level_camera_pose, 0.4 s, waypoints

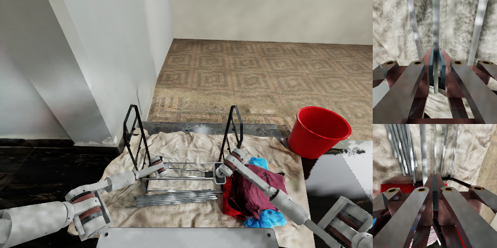R 139 825 450, 2 90 43, -2 -43 90, 0. L -160 984 593, -5 91 42, -8 41 -91, 8. Base. Camera 1031, 0 71 71, 100 0 0
R535706363502590543498457590000 L460746398495591542492541409008 B500500500

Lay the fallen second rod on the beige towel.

L460747398495591542493541409000
